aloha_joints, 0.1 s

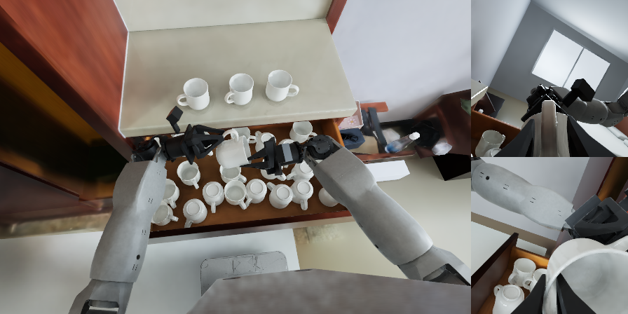R joints 0 -28 25 99 -18 20 69, 399 4 318, -12 99 0, 94 11 31, 9. L joints 0 19 -12 -91 41 22 79, 463 60 365, 0 -95 31, -87 15 47, 28. Torso joints -44. Base. Head -6 66. Camera 166 53 897, 40 -4 -92, -10 -99 0
[-0.008, 0.334, -0.206, -1.594, 0.721, 0.389, 1.385, 0.31, 0.003, -0.484, 0.440, 1.731, -0.313, 0.355, 1.201, 0.10, -0.044, 0.000, 0.000, 0.000, -0.099, 1.153]

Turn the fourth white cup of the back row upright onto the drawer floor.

[-0.008, 0.334, -0.206, -1.594, 0.721, 0.389, 1.385, 0.33, 0.003, -0.484, 0.442, 1.732, -0.314, 0.355, 1.201, 0.00, -0.044, 0.000, 0.000, 0.000, -0.099, 1.153]
